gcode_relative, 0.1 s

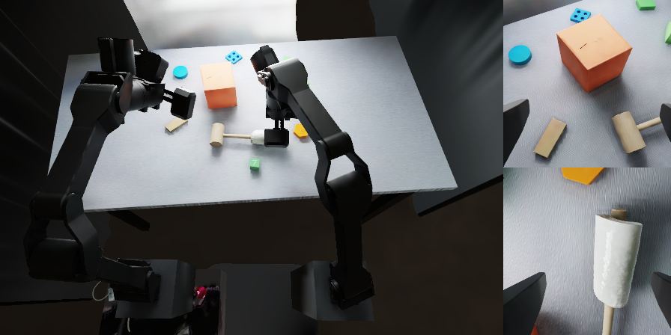R 432 -80 109, 20 -2 -98, -98 3 -20, 70. L 442 174 230, 65 -31 -70, -42 -91 2, 86. Camera -2 -25 795, 39 1 -92, 1 -100 -1

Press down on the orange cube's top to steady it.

T1 G91 G1 X-0.2 Y-0.7 Z2.2 A-0.2 B-0.6 C-0.1 S70.8
T2 G91 G1 X-1.7 Y0.0 Z1.0 A0.0 B0.0 C0.1 S85.7
